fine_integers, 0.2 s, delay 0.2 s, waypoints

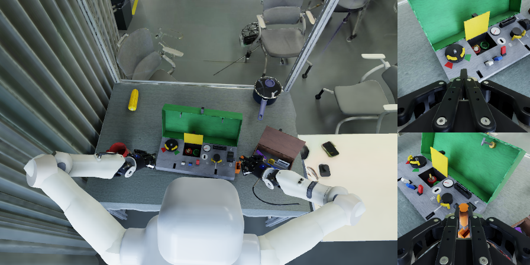R 416 -218 197, 63 52 -58, 64 -77 0, 15. L 396 206 234, 56 -38 -74, -57 -82 -1, 0. Camera -22 -19 1273, 47 2 -88, 5 -100 1
41591,-21840,19658,-23925,-8569,-12418,1496,39640,20590,23439,26242,-8226,10160,0

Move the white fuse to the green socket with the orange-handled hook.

41470,-21618,20956,-23862,-8553,-12467,0,39683,20494,23360,26216,-8233,10099,0
